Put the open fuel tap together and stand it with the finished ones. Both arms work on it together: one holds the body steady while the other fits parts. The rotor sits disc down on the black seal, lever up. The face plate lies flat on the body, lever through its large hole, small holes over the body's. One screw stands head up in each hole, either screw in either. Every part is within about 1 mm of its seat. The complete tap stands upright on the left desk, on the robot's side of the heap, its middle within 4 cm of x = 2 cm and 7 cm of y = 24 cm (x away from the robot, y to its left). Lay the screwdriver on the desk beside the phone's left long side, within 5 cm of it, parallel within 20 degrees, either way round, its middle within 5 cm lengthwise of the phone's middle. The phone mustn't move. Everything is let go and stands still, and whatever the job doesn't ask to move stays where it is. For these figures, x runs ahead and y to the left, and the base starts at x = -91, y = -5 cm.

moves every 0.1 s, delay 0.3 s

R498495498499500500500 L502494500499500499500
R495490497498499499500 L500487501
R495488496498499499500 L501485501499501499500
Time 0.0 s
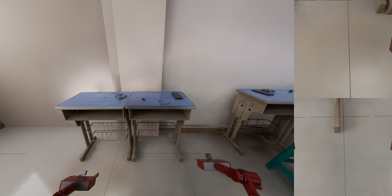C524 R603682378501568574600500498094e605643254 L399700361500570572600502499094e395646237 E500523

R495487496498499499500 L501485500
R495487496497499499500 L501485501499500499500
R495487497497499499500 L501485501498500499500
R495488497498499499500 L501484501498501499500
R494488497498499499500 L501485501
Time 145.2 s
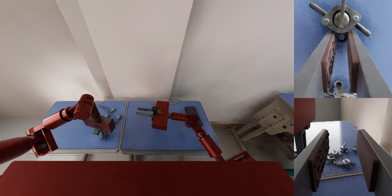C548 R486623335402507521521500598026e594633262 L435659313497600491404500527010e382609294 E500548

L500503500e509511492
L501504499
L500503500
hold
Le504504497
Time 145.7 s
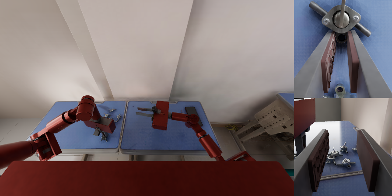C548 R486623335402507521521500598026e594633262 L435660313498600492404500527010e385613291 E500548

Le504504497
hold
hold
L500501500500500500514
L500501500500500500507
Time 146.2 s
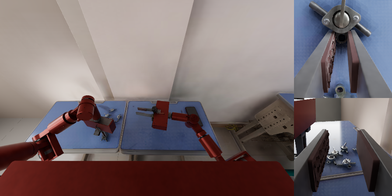C548 R486623335402507521521500598026e594633262 L436660313498600492404500528010e386614290 E500548

hold
L500500500
hold
hold
hold
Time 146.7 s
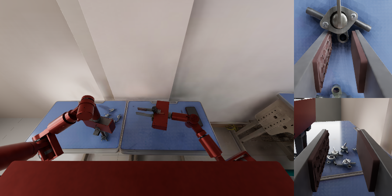C548 R486623335402507521521500598026e594633262 L435660313497600492404499527018e386614290 E500548

hold
L501497501
L501494503
L501491504
L501490503
L501489502e510501502
L501488502e511501502
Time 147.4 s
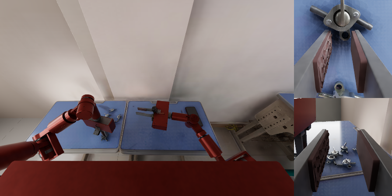C548 R486623335402507521521500598026e594633262 L436658314497600491404500528017e387614291 E500548

L501487501500500500507
L500487500500500501507
L500486500500500500508
L500486500500500500505
L500492500
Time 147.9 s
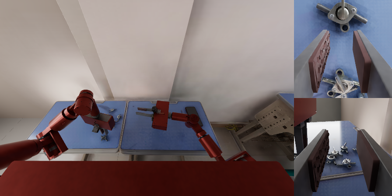C548 R486623335402507521521500598026e594633262 L436652314497600491404499527024e390613293 E500548

L500498501
hold
hold
hold
hold
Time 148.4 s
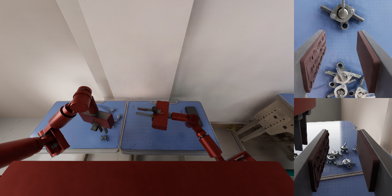C548 R486623335402507521521500598026e594633262 L436649314497600491404499527029e391611295 E500548

hold
hold
hold
hold
hold
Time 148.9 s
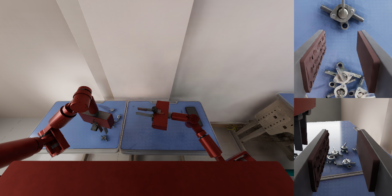C548 R486623335402507521521500598026e594633262 L436649314497600491404499527029e391611295 E500548

hold
hold
hold
hold
hold
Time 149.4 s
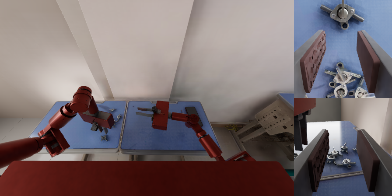C548 R486623335402507521521500598026e594633262 L436649314497600491404499527029e391611295 E500548

done
